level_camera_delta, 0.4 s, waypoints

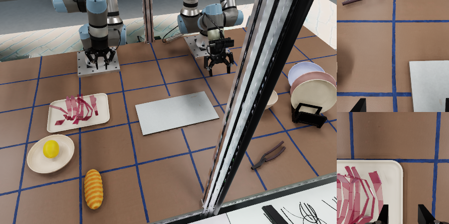R -322 697 917, -13 99 -4, 96 14 24, 36. L 254 747 907, 14 82 -56, -97 0 -25, 88. Camera 918, 0 75 67, 100 0 0

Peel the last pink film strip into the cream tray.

done
